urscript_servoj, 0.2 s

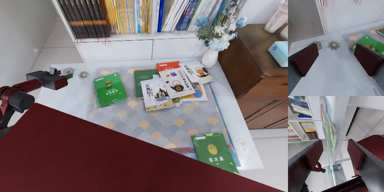R joints 59 -75 -59 -83 107 81 -24, 216 -393 9, 59 76 -28, -17 -22 -96, 48. L joints -59 -70 71 -139 -22 54 -7, 430 607 143, 85 3 -53, 4 -100 0, 69. Torso joints 564. Base. Head 19 57. Camera 91 18 725, 51 18 -84, 33 -94 0
servoj([1.0318, -1.3062, -1.0234, -1.4435, 1.8598, 1.4184, -0.4115]) # right
rq_move(122) # right
servoj([-1.0312, -1.2197, 1.2435, -2.4340, -0.3800, 0.9345, -0.1285]) # left
rq_move(64) # left
set_torso([0.564])
set_base([0.000, 0.000, 0.0000])
set_head([0.3291, 1.0009])

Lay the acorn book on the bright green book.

servoj([1.0336, -1.3382, -1.0368, -1.4682, 1.8373, 1.3852, -0.4011]) # right
rq_move(143) # right
rq_move(62) # left
set_base([0.000, 0.000, 0.0001])
set_head([0.3285, 0.9999])
